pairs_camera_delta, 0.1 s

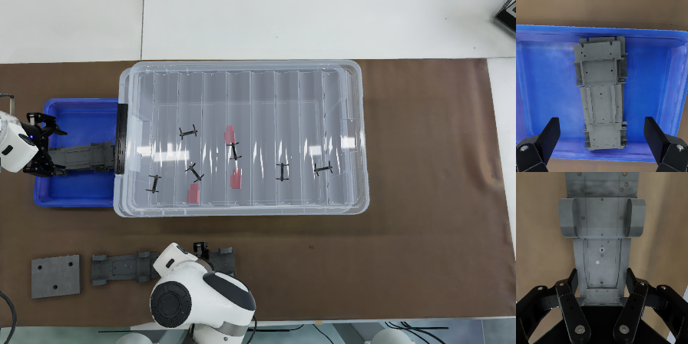R -142 259 781, -1 15 99, -9 -99 15, 68. L -515 -56 739, 4 12 99, 3 99 -12, 87. Camera 858, 0 -14 -99

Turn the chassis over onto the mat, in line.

R: position x=-4 y=+2 z=+32 rotation rx=+0.2 ry=+1.3 rz=+0.7 grip=-40 | L: position x=-6 y=-3 z=+8 rotation rx=-1.4 ry=-1.8 rz=-1.3 grip=+1
